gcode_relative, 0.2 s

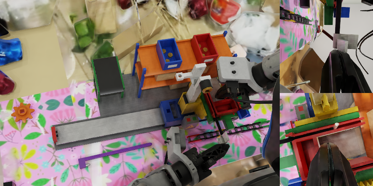R 255 -125 93, 13 49 -86, 96 -26 0, 0. L 142 -92 83, 24 -97 -5, -1 -6 100, 0. Camera 20 194 715, 40 -21 -89, -28 -95 10

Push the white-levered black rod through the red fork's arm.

T2 G91 G1 X2.9 Y-0.6 Z-0.1 A-0.1 B0.1 C-0.1 S0.0
